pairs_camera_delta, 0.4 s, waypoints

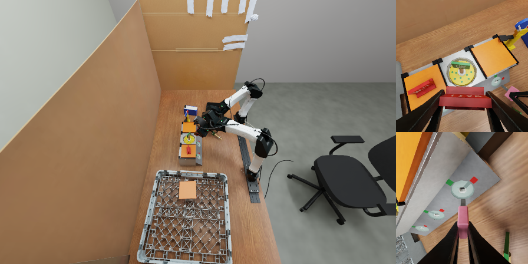R 67 -26 1240, -51 70 50, 55 -18 82, 11. L -2 -8 1035, -62 19 76, 46 -70 54, 54. Camera 1060, 0 -61 -79

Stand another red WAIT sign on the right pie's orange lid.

R: position x=+0 y=+0 z=+0 grip=-11 | L: position x=-58 y=-69 z=+102 rotation rx=-1.7 ry=+3.8 rz=-0.5 grip=-40
